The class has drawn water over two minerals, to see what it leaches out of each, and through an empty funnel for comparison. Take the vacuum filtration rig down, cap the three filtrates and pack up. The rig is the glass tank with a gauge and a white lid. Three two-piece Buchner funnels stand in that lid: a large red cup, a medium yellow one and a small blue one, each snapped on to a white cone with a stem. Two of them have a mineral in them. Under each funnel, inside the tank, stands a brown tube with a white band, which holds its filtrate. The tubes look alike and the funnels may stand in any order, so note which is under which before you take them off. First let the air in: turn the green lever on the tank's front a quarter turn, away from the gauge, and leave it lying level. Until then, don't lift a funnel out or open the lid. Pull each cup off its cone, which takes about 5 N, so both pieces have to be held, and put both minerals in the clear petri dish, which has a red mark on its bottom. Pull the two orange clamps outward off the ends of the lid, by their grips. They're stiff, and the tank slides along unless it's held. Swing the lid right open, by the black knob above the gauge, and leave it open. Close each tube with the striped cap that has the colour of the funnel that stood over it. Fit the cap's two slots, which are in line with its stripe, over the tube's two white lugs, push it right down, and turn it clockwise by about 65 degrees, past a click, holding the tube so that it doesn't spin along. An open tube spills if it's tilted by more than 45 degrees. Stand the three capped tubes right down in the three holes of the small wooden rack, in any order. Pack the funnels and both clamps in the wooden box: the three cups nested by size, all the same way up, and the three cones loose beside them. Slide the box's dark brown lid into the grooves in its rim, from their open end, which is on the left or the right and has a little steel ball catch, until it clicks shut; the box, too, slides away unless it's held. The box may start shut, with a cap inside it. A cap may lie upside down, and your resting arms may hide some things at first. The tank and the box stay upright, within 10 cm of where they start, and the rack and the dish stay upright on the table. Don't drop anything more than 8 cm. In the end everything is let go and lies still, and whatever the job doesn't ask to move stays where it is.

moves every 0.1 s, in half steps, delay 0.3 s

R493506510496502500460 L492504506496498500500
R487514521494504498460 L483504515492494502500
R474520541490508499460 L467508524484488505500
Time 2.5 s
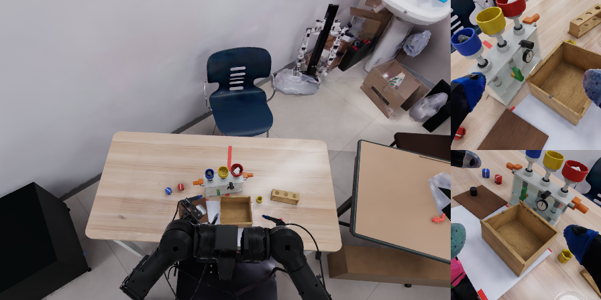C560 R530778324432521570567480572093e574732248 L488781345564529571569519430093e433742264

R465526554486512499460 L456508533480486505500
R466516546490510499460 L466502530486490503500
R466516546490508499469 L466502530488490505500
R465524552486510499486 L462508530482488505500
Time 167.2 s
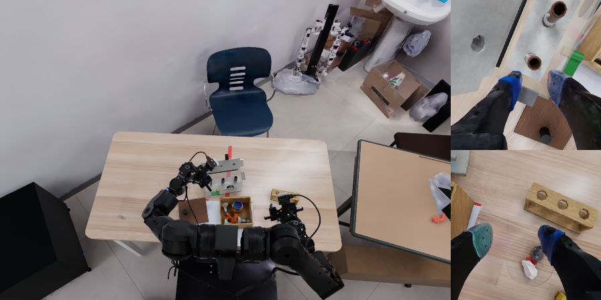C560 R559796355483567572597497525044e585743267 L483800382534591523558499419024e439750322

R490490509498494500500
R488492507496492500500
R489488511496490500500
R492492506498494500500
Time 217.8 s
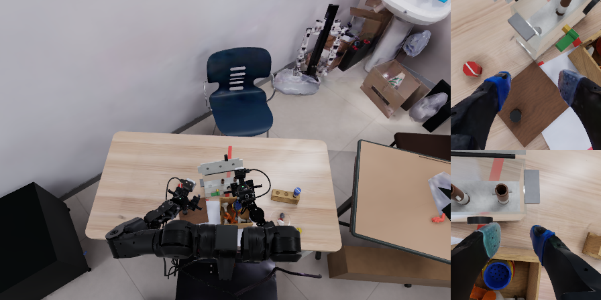C560 R519798379495578562598492518029e550766299 L469794362536571561587499451045e417733296

R473494516490492499500
R479500513492494498500
R475504511490492501500
R473500512490492501500e500480538
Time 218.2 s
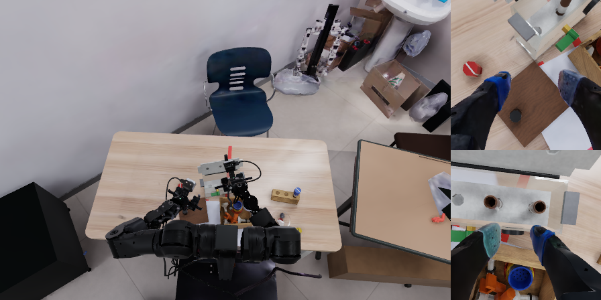C560 R509797382488585551596496529029e547763311 L469794362536571561587499451045e417733296

R480500509492494500500e508480538
R491500511496496498500
R493502510496498498500
R494500506
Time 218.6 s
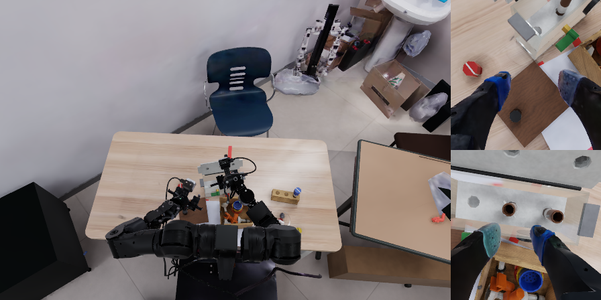C560 R503797383484588544594500534029e545761317 L469794362536571561587499451045e417733296

R490500507e509486520
R492506506498496500500e511486523
R499508512
R503504510
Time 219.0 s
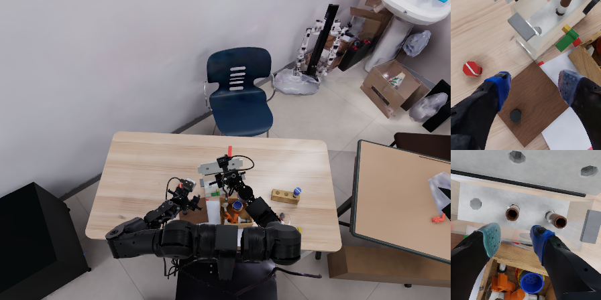C560 R501798383484590541594500535029e545759320 L469794362536571561587499451045e417733296

R500500504
R498496504
R498496504
R498496504
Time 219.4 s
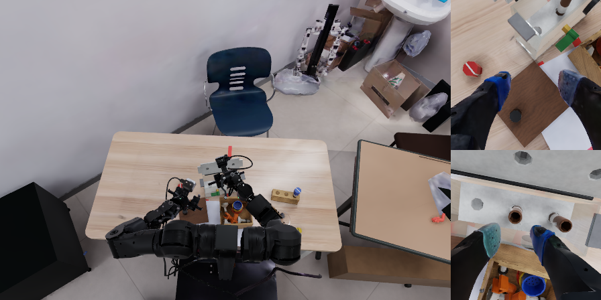C560 R501800384485590540593500536029e546757323 L469794362536571561587499451045e417733296

R498496504
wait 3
R500510500
R500522498
R500536498
R498548498
